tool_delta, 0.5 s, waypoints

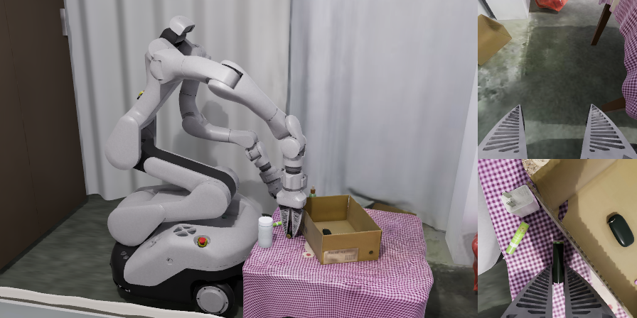R 189 858 1577, 0 100 0, 87 0 -50, 19. L 245 1021 2076, 49 86 -11, -25 2 -97, 119. Base. Camera 878, 0 34 94, 100 0 0

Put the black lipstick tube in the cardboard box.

R501500487500500500494 L500500500 B500500500
